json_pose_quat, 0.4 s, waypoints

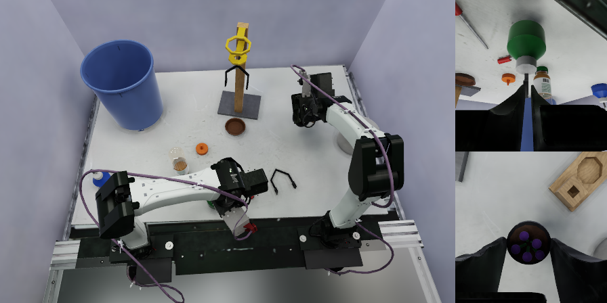R 420 -270 114, 60 7 -80, 13 -99 1, 57. L 134 59 138, 15 9 -98, -51 86 0, 6. Camera -158 35 957, 47 -2 -88, -5 -100 0
{"right": {"position": [0.420, -0.270, 0.114], "rotation": [0.018, -0.946, -0.061, -0.319], "gripper": 0.057}, "left": {"position": [0.134, 0.059, 0.138], "rotation": [0.087, -0.264, 0.960, 0.024], "gripper": 0.006}}

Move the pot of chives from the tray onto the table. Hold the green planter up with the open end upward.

{"right": {"position": [0.346, -0.126, 0.090], "rotation": [0.091, -0.908, -0.248, -0.324], "gripper": 0.016}, "left": {"gripper": 0.000}}
